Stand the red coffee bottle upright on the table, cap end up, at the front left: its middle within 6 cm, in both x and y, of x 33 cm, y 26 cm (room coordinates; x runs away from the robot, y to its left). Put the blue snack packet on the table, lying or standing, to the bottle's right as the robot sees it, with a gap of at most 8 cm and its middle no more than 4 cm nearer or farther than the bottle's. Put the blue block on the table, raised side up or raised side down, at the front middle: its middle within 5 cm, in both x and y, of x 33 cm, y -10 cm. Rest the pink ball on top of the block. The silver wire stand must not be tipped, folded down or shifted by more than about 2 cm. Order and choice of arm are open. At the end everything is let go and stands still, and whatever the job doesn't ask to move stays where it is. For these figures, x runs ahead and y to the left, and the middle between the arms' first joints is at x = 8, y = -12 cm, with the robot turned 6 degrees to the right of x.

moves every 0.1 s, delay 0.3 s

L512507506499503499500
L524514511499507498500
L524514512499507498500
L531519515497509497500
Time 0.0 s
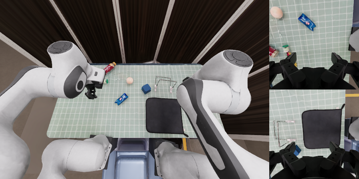C567 R570637296501600503491503400085e559556176 L446641306500600499491499400085e434555190

L535522518497511496500
L539524521496512495500
L542526523496513495500
L543527524496514495500
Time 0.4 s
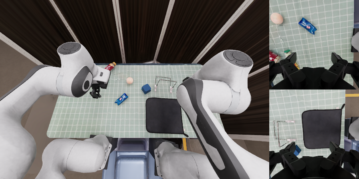C567 R570637296501600503491503400085e559556176 L454645309502600498483499402085e433553196

L543527525496514495500
L543527525496514495500
L543527525496514495500
L543527525496514495500
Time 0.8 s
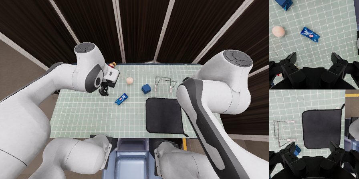C567 R570637296501600503491503400085e559556176 L465652314506600495470497405085e434549208

L544528525496514495500
L544528525496514495500
L544528525496514495500
L544529525496514494500
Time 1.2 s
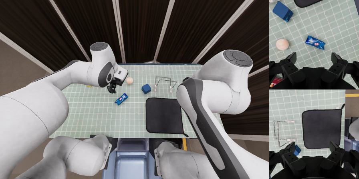C567 R570637296501600503491503400085e559556176 L477659320509599491457496410085e437547222

L544529525496514494500
L544529525496514494500
L544529525496513495500
L545529525497513495500
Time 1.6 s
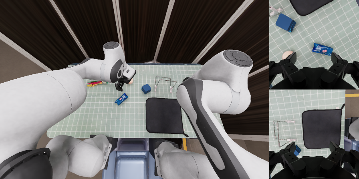C567 R570637296501600503491503400085e559556176 L489665326512598487445496417085e442548235

L545529525497514495500
L545530525497514494500
L545530525496514494500
L545531525496513494500
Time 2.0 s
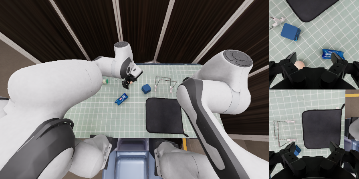C567 R570637296501600503491503400085e559556176 L500672331514597482434496425085e448551249

L544532523496513494500
L541532520496513495500
L537529516496512495500
L532525513496510496500
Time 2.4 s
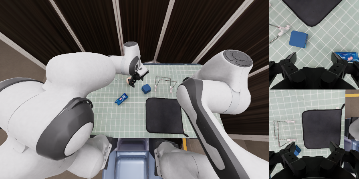C567 R570637296501600503491503400085e559556176 L512680337516596478424498435085e454557260

L522517509497507497500
L516516505497505498500
L512514502497505498500
L510514500497505498500
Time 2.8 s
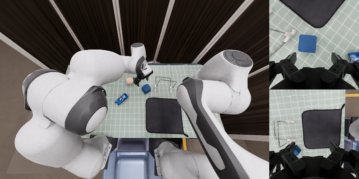C567 R570637296501600503491503400085e559556176 L521687341517595475418499442085e458563269

L510514499497504498500
L509514499497504498500
L509513499497504498500
L509513500498503498500
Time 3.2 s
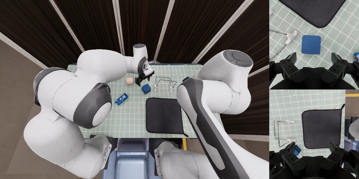C567 R570637296501600503491503400085e559556176 L523690342517595474416500445085e460566272

L509512500498503498500
L508510500498503499500
L507508500
L506506500
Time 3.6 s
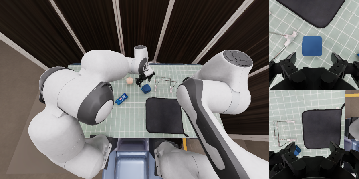C567 R570637296501600503491503400085e559556176 L525693341517595472415500447085e461568274

L505504500
L504504500
L503503499
L502503499
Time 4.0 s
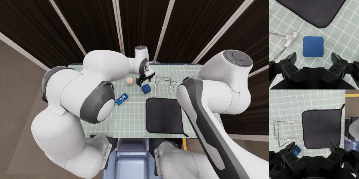C567 R570637296501600503491503400085e559556176 L526694342517594472415500448085e461569275

hold
hold
hold
hold
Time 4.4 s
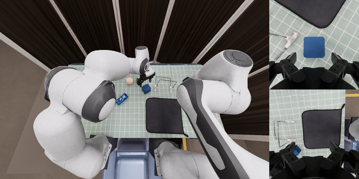C567 R570637296501600503491503400085e559556176 L526695342517594471414500449085e462570276

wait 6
L501509494
L504518489
L506529486
L507537485
L506537487
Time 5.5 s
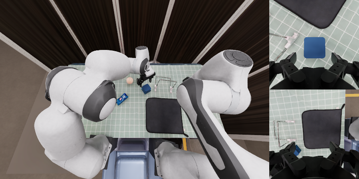C567 R570637296501600503491503400085e559556176 L527696341517594470414499449085e463571277

L505534490
L503526494
L502520496503499499500
L501512499503499499500
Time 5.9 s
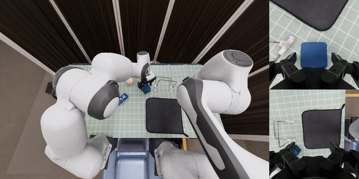C567 R570637296501600503491503400085e559556176 L529705336516593468414498450085e465573279

L500508499503499499500
L500505500503499499460
L500504500503499499460
L499503500502499499460
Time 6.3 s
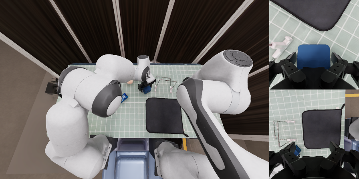C567 R570637296501600503491503400085e559556176 L530709335517593468414498449085e466575280

L499503499502499500460
L499503499502500500460
L499503499501500500460
L498503499501500500460
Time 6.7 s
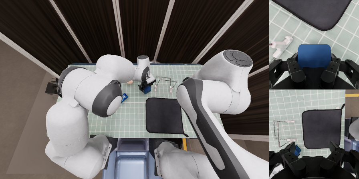C567 R570637296501600503491503400085e559556176 L530710335517594469414499449060e466575280

L498503499501500500460
L498503499
L498503499
L498503499
